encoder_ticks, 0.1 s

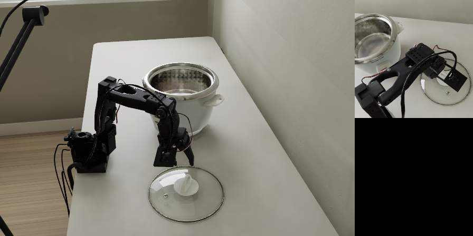R joints 24 10 -3 69 9, 228 -105 84, 17 -11 -98, -95 24 -19, 35. Camera 206 -766 661, 2 83 -56, 100 -2 0
2324,2158,2018,2835,2154,35

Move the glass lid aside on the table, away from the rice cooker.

2338,2207,1942,2866,2155,35
